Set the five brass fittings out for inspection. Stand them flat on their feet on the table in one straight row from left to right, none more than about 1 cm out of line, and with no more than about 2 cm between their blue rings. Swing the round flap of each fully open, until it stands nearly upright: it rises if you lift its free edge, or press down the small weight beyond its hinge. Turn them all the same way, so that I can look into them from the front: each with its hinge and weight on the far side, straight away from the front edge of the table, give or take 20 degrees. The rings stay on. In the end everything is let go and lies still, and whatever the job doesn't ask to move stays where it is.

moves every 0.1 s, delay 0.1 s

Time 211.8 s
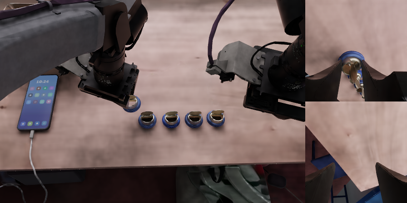C559 R560603315500597525526476593066 L482622323486598515525489596032

L492516490495495504490
L493519490494498504490
L493521490493499504490
L493518490494499504490
L494515490495500504490
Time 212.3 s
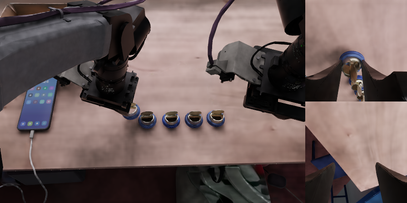C559 R560603315500597525526476593066 L482627322482598510522494597032

L494513491496500503490
L494512491496500503514
L494513490495500503500
L494514489495500503500
L494513490495500503490
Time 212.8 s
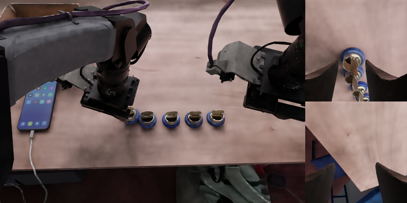C559 R560603315500597525526476593066 L481631321481598507522498598044

L494509491496500503490
L495507492497500502494
L495505493
L495505492498500502500
L495505492498500502500
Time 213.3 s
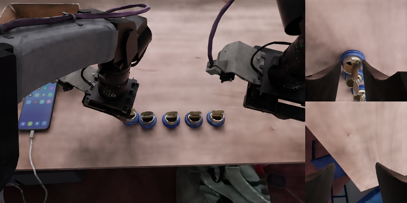C559 R560603315500597525526476593066 L481632321480598506521499598035

L495505492498500502500
L495505492498500502500
L498502496
L498501497
L498501497
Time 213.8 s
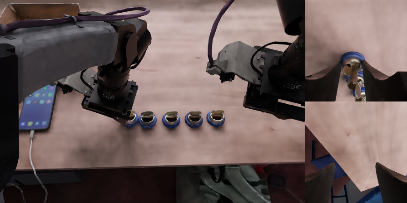C559 R560603315500597525526476593066 L481633320479598505521500598035

L498500497499501501524
L498499497500501501524
L499495501502501500522
L500491507504500499509
L502479511508500497506
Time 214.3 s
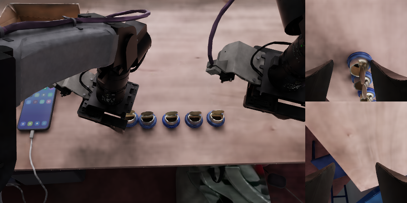C559 R560603315500597525526476593066 L480632317478598502522503598065

L504466515512500495500
L505456516515500493500
L506450517516500492500
L494456511513500492500
L483465505509500492500
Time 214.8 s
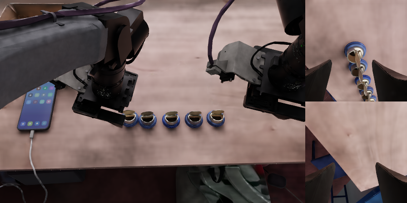C559 R560603315500597525526476593066 L480622319482598513522491597066

L472468499507501491500
L468468498506502489500
L472468497506504489500
L476468497506505489500
L479471497506506489500
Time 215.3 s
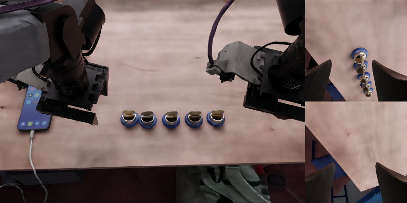C559 R560603315500597525526476593066 L466615316489598516519486597066

L481473497506505490500
L485476497505505491500
L492479499504505492500
L494481499504505493500
L495482500505504493500
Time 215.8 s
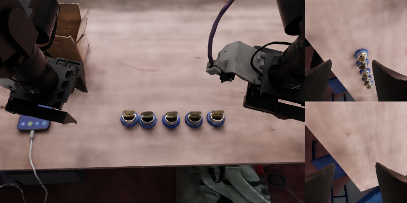C559 R560603315500597525526476593066 L458610314496598518520483596066

L495481500505503494500
L495481500505503494500
L496482501505503494500
L495482501505503494500
L496482500505502494500
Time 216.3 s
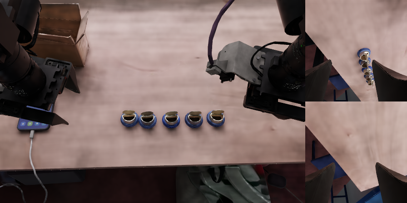C559 R560603315500597525526476593066 L454609313498598518521482596066

L498483501505502495500
L500484502505502496500
L502486503504502496500
L502486504504502496500
L502486504505501496500
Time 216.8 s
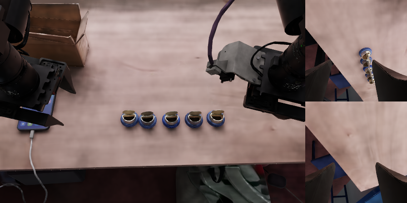C559 R560603315500597525526476593066 L454608312499598518521482596066

L501486505505501496500
L501487505505501497500
L502490505504501498500
L502492505503501499500
L501494505
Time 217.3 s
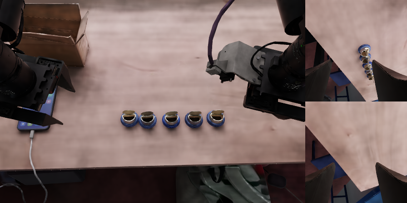C559 R560603315500597525526476593066 L454606312503598520522480595066

L500494505
L499496504
L499497502
L499499501
hold
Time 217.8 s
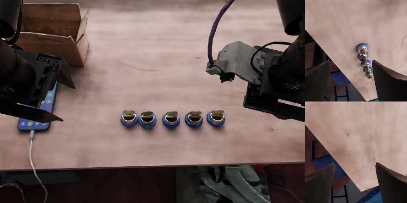C559 R560603315500597525526476593066 L454605313503597522522478595066

hold
hold
hold
hold
hold
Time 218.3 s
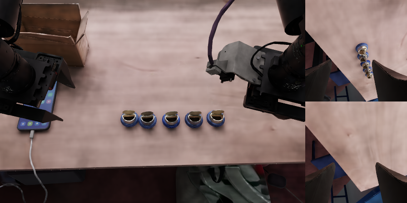C559 R560603315500597525526476593066 L454605313503597522522478595066

hold
hold
hold
hold
hold
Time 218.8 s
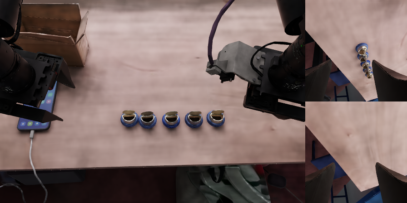C559 R560603315500597525526476593066 L454605313503597522522478595066

done
